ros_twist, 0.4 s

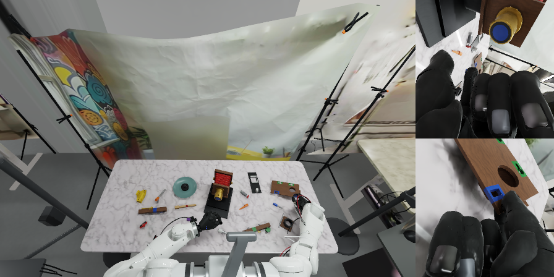R 527 -604 65, 99 -9 -6, 8 22 97, 4, tips 28 -147 200, 33 -143 182, 12 -122 113, 25 -126 115, 25 -115 98. L 349 18 157, 54 -26 -80, 26 -86 45, 30, tips -16 147 192, -5 177 195, -9 130 109, -4 127 98, 8 126 85. Camera -88 66 1320, 69 -1 -73, -1 -100 1

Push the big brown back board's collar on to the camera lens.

right_twist: {linear: {x: -0.026, y: 0.080, z: 0.073}, angular: {x: -0.23, y: -0.14, z: 0.25}}
right_gripper: {position: 0.000}
right_thumb: {thumb_x: 0.000, thumb_y: 0.000, thumb_z: 0.000}
right_index: {index_x: 0.000, index_y: 0.000, index_z: 0.000}
right_middle: {middle_x: 0.000, middle_y: 0.000, middle_z: 0.000}
right_ring: {ring_x: 0.000, ring_y: 0.000, ring_z: 0.000}
right_little: {little_x: 0.000, little_y: 0.000, little_z: 0.000}
left_twist: {linear: {x: 0.000, y: 0.000, z: 0.000}, angular: {x: 0.00, y: 0.00, z: 0.00}}
left_gripper: {position: 0.030}
left_thumb: {thumb_x: 0.000, thumb_y: 0.000, thumb_z: 0.000}
left_index: {index_x: 0.000, index_y: 0.000, index_z: 0.000}
left_middle: {middle_x: 0.000, middle_y: 0.000, middle_z: 0.000}
left_ring: {ring_x: 0.000, ring_y: 0.000, ring_z: 0.000}
left_little: {little_x: 0.000, little_y: 0.000, little_z: 0.000}
